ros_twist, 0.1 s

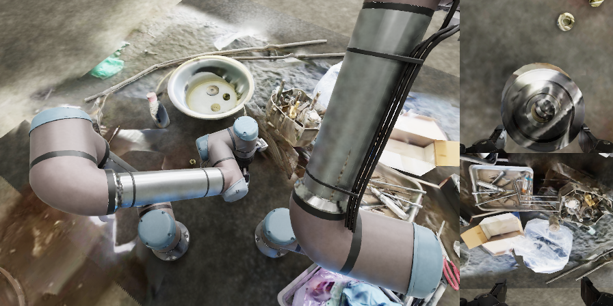R 274 -473 708, 39 -27 -88, 59 81 2, 87. L 248 -92 107, 0 0 -100, 100 5 0, 84. Camera -183 -49 1037, 48 1 -87, -2 -100 -2

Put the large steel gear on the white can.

right_twist: {linear: {x: 0.000, y: 0.000, z: 0.000}, angular: {x: 0.00, y: 0.00, z: 0.00}}
right_gripper: {position: 0.087}
left_twist: {linear: {x: 0.002, y: 0.003, z: -0.015}, angular: {x: 0.00, y: 0.00, z: 0.00}}
left_gripper: {position: 0.073}
